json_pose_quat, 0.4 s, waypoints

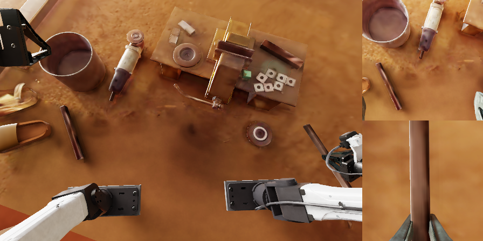R 103 -503 58, 38 23 -90, 39 -92 -7, 15. L 274 271 414, 47 -2 -88, 0 -100 2, 98. Camera 82 11 650, 27 -2 -96, -4 -100 1
{"right": {"position": [0.103, -0.503, 0.058], "rotation": [0.079, -0.956, -0.184, -0.212], "gripper": 0.015}, "left": {"position": [0.274, 0.271, 0.414], "rotation": [0.012, 0.971, 0.002, 0.240], "gripper": 0.098}}

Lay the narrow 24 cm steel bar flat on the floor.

{"right": {"position": [0.137, -0.413, 0.070], "rotation": [0.084, -0.926, -0.298, -0.215], "gripper": 0.000}}
